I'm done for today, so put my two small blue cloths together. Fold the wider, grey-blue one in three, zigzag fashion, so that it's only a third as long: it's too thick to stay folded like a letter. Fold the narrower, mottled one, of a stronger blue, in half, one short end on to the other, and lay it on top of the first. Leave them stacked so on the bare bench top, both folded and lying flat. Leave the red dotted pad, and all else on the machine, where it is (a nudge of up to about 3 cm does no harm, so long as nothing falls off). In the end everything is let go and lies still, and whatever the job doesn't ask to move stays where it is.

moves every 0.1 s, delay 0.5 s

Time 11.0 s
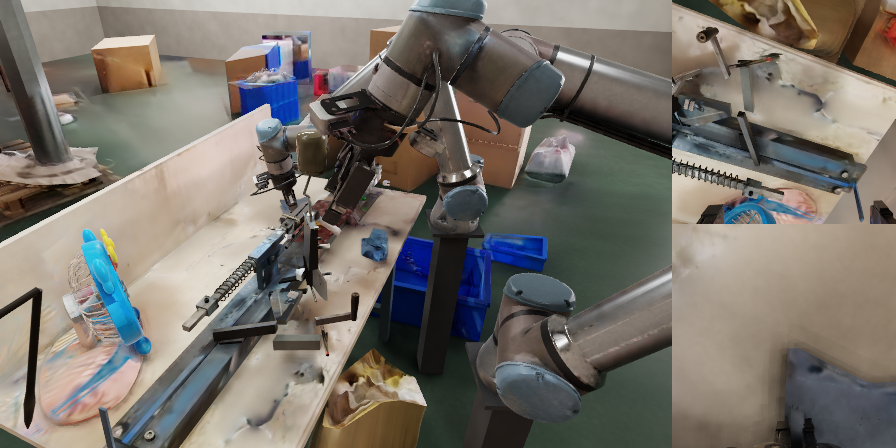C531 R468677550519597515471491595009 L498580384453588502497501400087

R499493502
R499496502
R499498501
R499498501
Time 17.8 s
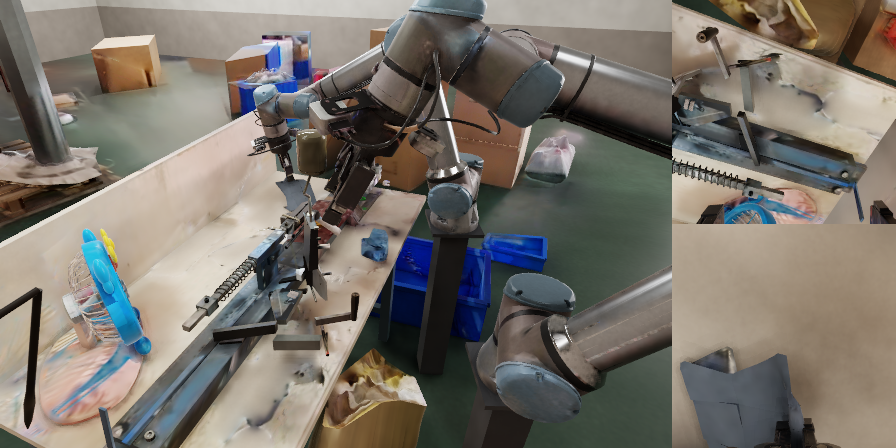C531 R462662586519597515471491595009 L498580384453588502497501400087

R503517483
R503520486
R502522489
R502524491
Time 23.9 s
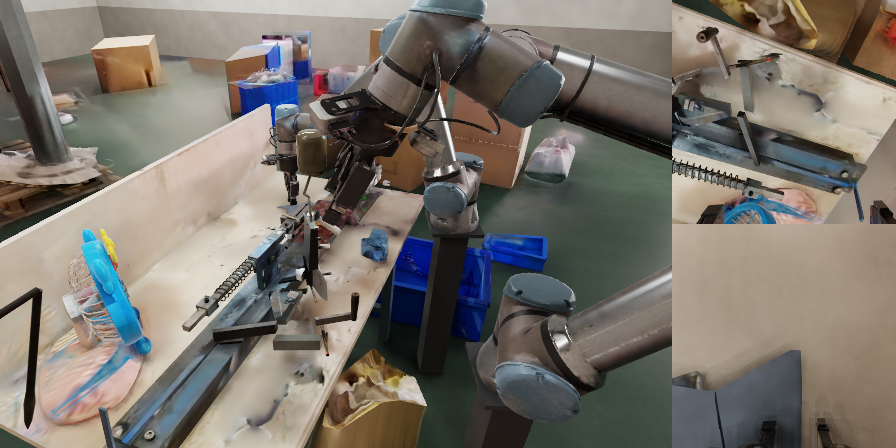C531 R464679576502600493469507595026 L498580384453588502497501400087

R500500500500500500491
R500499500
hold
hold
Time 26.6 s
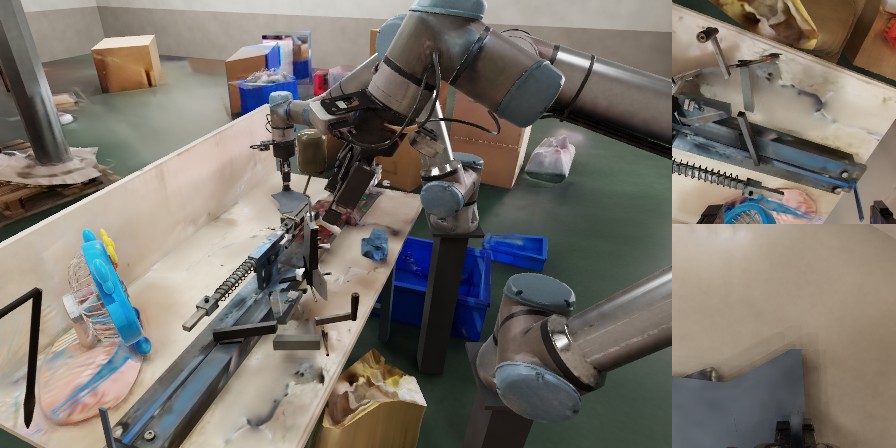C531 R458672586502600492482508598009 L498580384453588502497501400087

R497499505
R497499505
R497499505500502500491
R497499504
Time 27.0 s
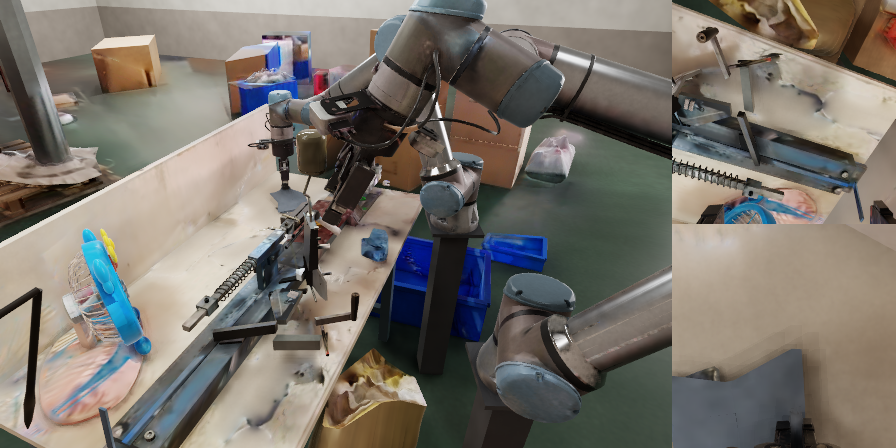C531 R457671588501600492485508599009 L498580384453588502497501400087

R497499504
R497499504
R497499504500502500491
R497499504
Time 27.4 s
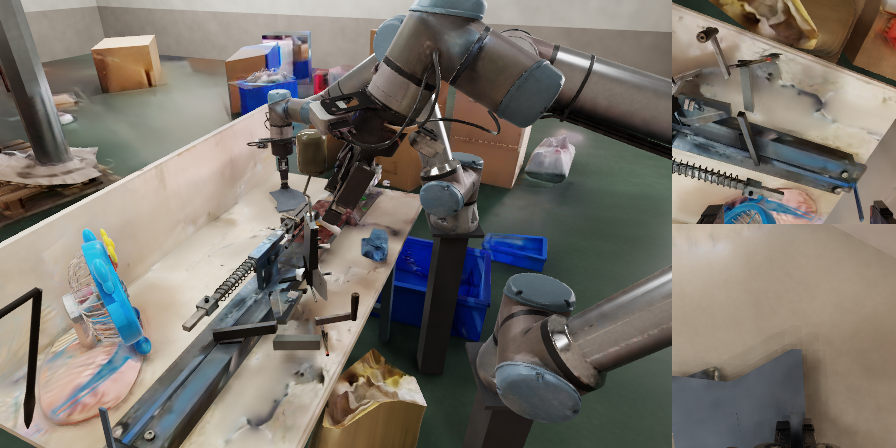C531 R456671589501600492486508599009 L498580384453588502497501400087

R497499504
R497499504500502501491
R497499504
R498499503
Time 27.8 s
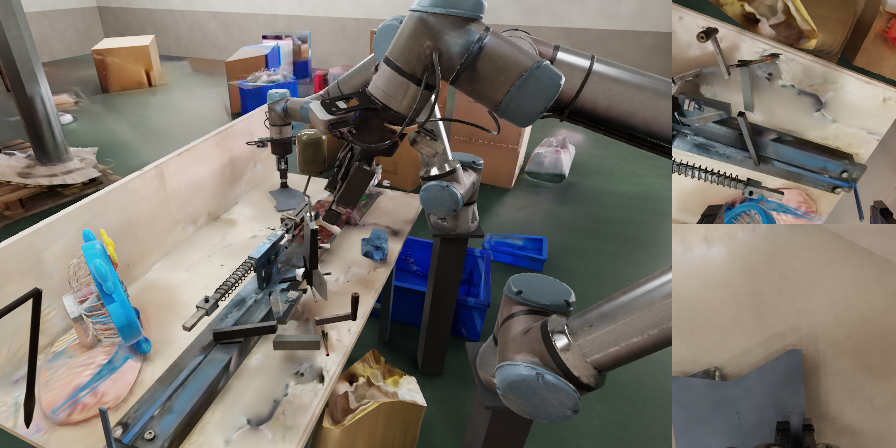C531 R455671590501600492487508599009 L498580384453588502497501400087

R497500502
R498500502
R498500501
R498500501
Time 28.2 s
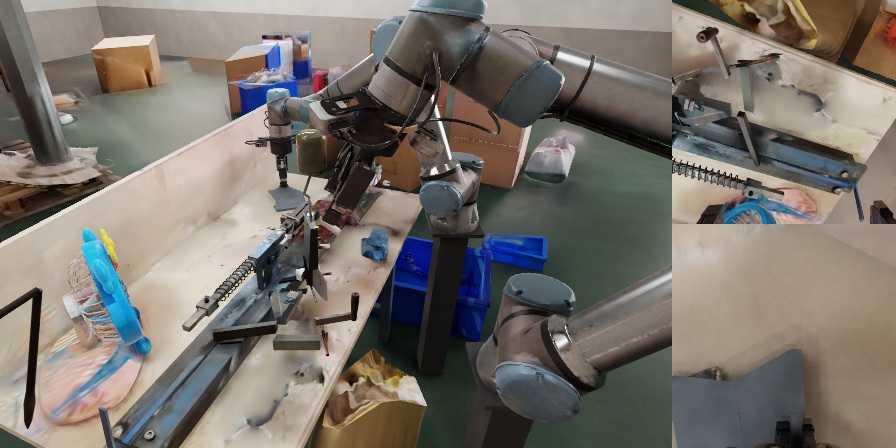C531 R455671591501600492489508599009 L498580384453588502497501400087

hold
hold
hold
hold
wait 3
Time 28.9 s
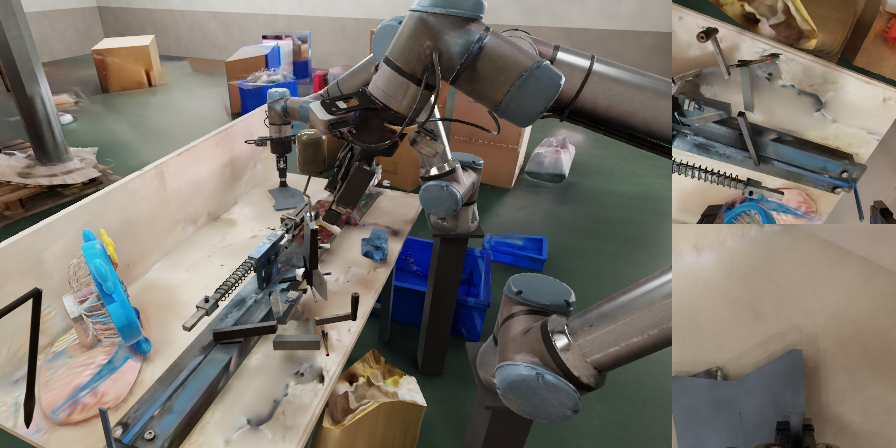C531 R455671591501600492490508599009 L498580384453588502497501400087

R501495496
R501491492
R501487488
R500485487
R501487484504500500491
R502488482508500500491
R503489480512500501491
R503491481513500501491
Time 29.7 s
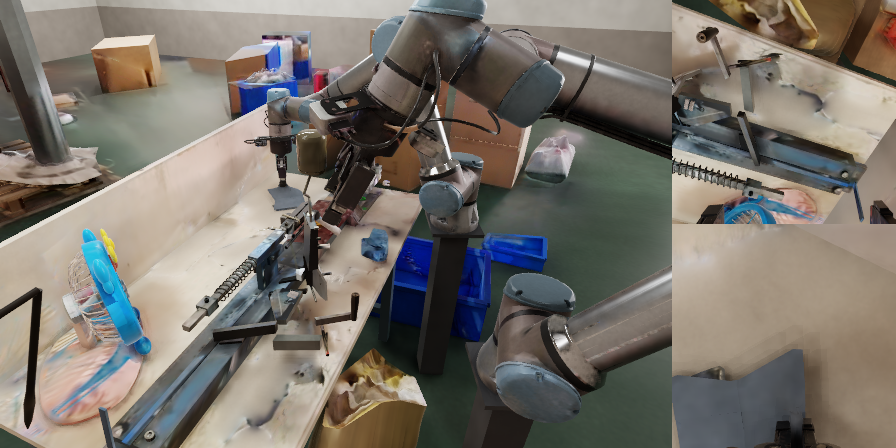C531 R454670591500600492490508599009 L498580384453588502497501400087

R503494481515500501491
R503496482516500502491
R503498483517500502491
R503499485516500502491
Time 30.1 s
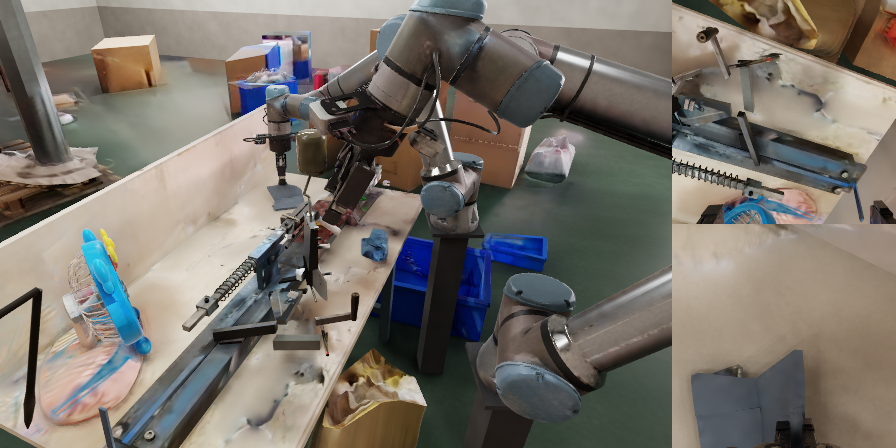C531 R454667587500600495490505599009 L498580384453588502497501400087

R503500486516500502491
R503501487516500501491
R502502488515500501491
R502502489515500501491
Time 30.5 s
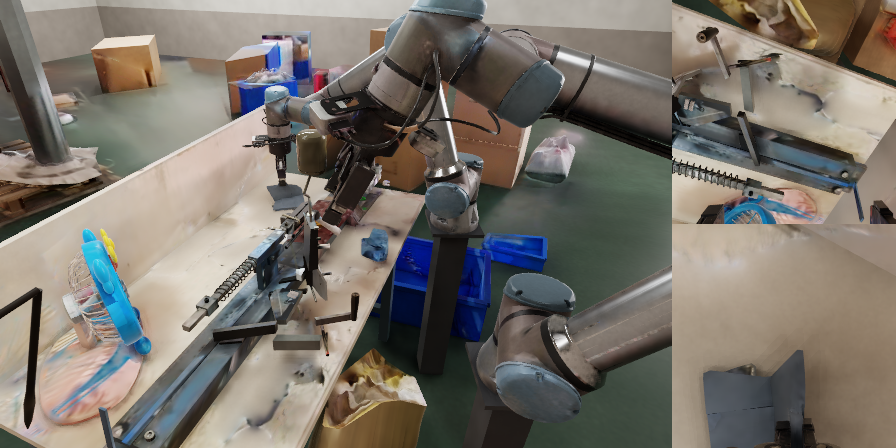C531 R455665583499600507490493599009 L498580384453588502497501400087

R502502490513500501491
R502504491512500501491
R502504492511500501491
R502504493511500501491
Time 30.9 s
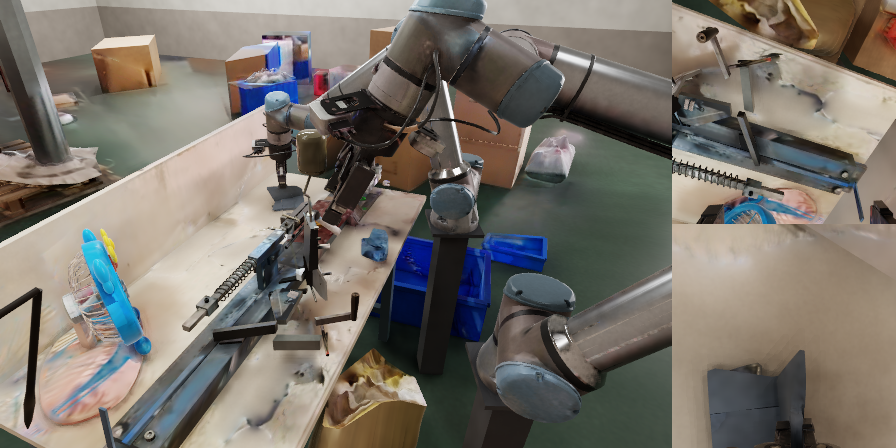C531 R456666580498598520490480597009 L498580384453588502497501400087

R502504494511500501491
R502504495510500501491
R502503495509500501491
R502503496508500501491
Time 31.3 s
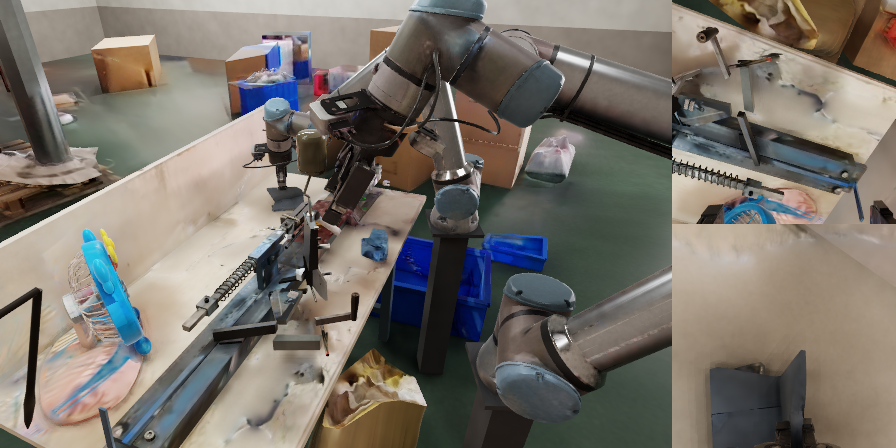C531 R456666577497595531491469594009 L498580384453588502497501400087

R502503496508500500491
R501503496507500500491
R501503496507500500491
R501503497507500500491
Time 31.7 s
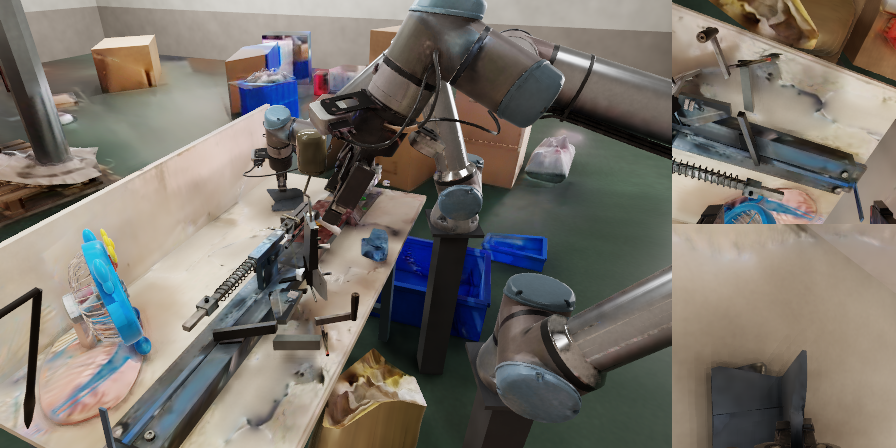C531 R456667576496592540491460591009 L498580384453588502497501400087

R501503497507499500491
R502503497507499500491
R502503497507500501491
R502504497507500501491
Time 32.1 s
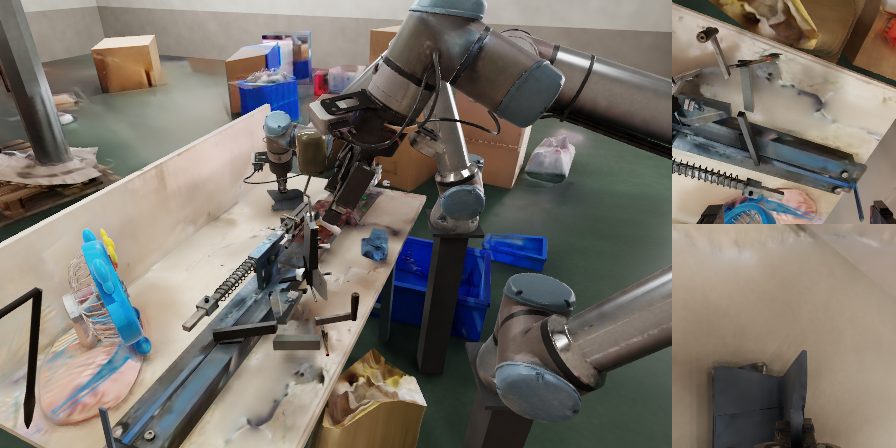C531 R456667575495589545491454589009 L498580384453588502497501400087

R501504497507500501491
R501503497506500500491
R501503497505500500491
R501502498503500500491
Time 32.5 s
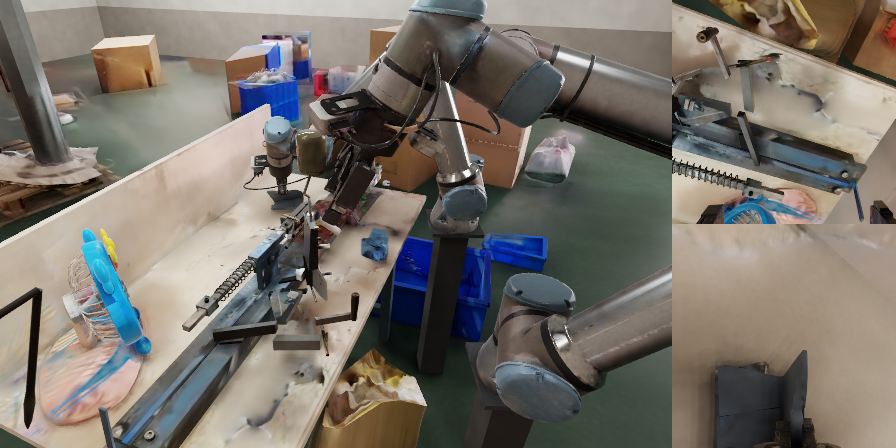C531 R456668574495586550491449586009 L498580384453588502497501400087

R501501499
hold
hold
hold
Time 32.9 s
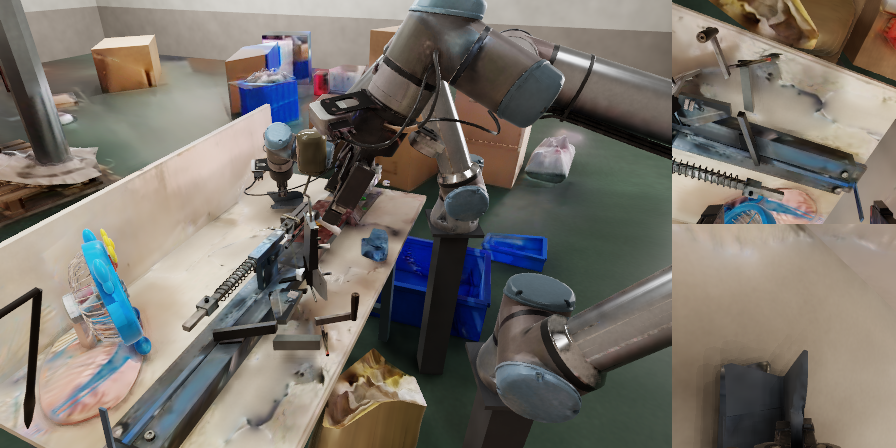C531 R456669574494583555492445583009 L498580384453588502497501400087

hold
hold
hold
hold
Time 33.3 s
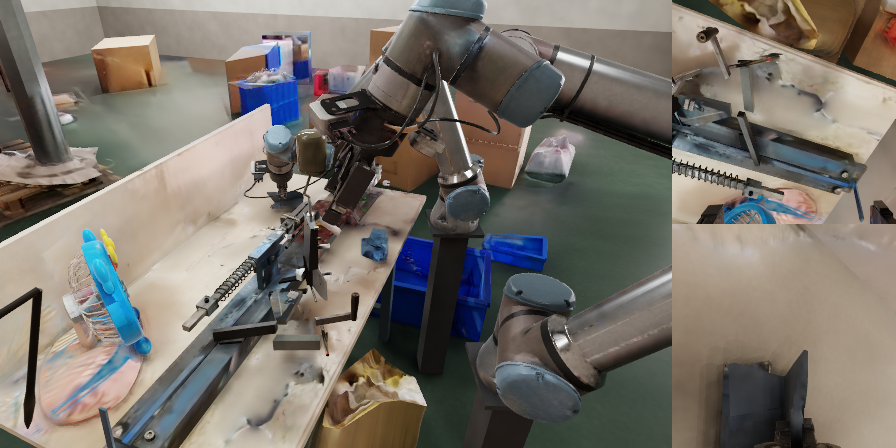C531 R456669574494582557492443582009 L498580384453588502497501400087

hold
R501504496
R501509491
R501509491
R502512489493500499491
R502513488485500499491
R502513489478500498491
R502511490473500497491
R501508492470500497491
R499505494468500497491
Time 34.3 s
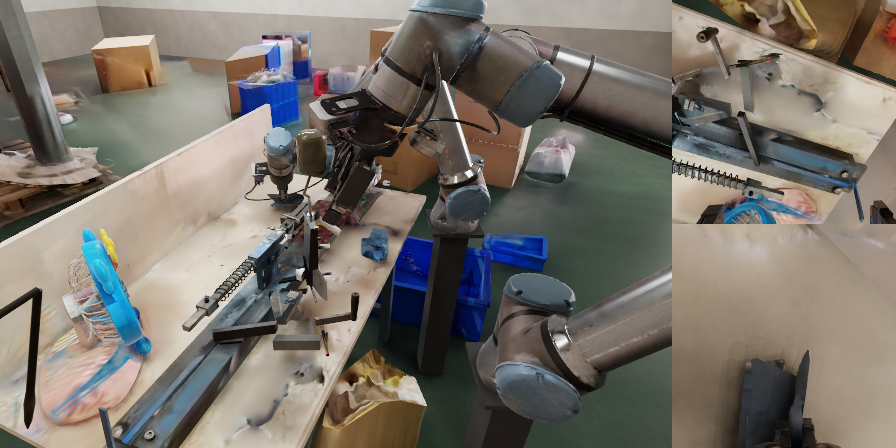C531 R457670572494582557492443582009 L498580384453588502497501400087

R499502496475500498517
R499500498483500499517
R499498499490500500517
R499498500495500500517
